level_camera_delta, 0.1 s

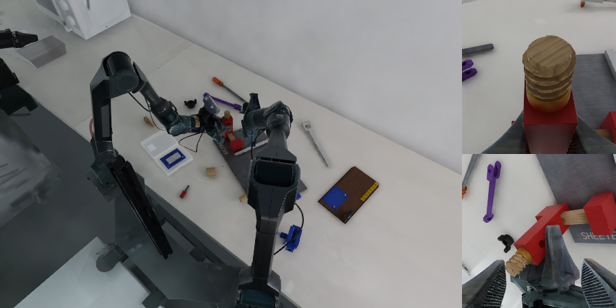R 40 759 676, -38 74 56, -5 58 -81, 59. L -16 841 733, 77 50 40, 46 -1 -89, 24. Camera 907, 0 81 58, 100 0 0

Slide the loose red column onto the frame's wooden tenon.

R500500500500500500501 L503500495500499500476
